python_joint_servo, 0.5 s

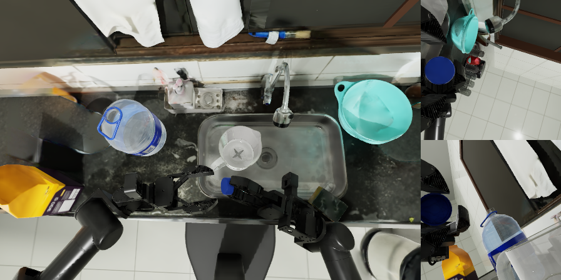R joints 22 -23 7 -111 -142 54 -8, 297 -5 319, 42 88 24, -34 39 -85, 46. L joints 16 57 -13 -129 56 7 -42, 293 40 336, 16 -99 1, -94 -15 31, 72. Camera 298 -2 944, 20 8 -98, 1 -100 -8
right.servo_j([0.378, -0.406, 0.129, -1.929, -2.479, 0.941, -0.136])
right.gripper.move(0.046)
left.servo_j([0.281, 0.990, -0.229, -2.258, 0.980, 0.124, -0.726])
left.gripper.move(0.072)

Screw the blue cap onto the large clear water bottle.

right.gripper.move(0.000)
left.servo_j([0.196, 0.914, -0.323, -2.260, 0.927, 0.176, -0.684])
left.gripper.move(0.032)
